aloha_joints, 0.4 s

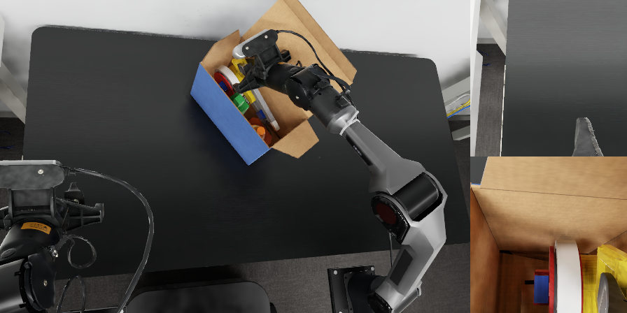R joints 27 128 -105 -5 32 -4, 535 -55 153, 58 25 -78, 53 -84 12, 16. L joints 11 58 -49 -9 53 14, 259 317 269, 56 -3 -83, -6 -100 -1, 41. Camera 163 197 850, 22 -27 -94, -12 -96 25
[0.183, 1.010, -0.863, -0.157, 0.921, 0.248, 0.41, 0.465, 2.226, -1.834, -0.093, 0.564, -0.073, 0.16]

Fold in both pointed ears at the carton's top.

[0.183, 1.010, -0.863, -0.157, 0.921, 0.248, 0.40, 0.468, 2.222, -1.833, -0.099, 0.575, -0.068, 0.30]
